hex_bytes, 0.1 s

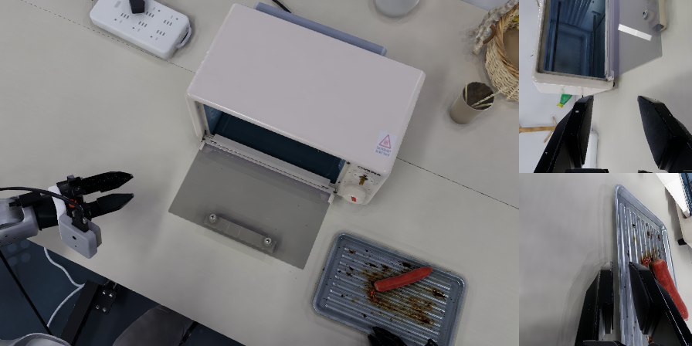R 178 807 13, -54 47 70, 29 -68 68, 14. L -201 724 224, 85 34 40, -17 90 -41, 40. Camera 822, 0 95 32, 100 0 0

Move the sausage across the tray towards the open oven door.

8298397D88088007F29B680080080080080080083F
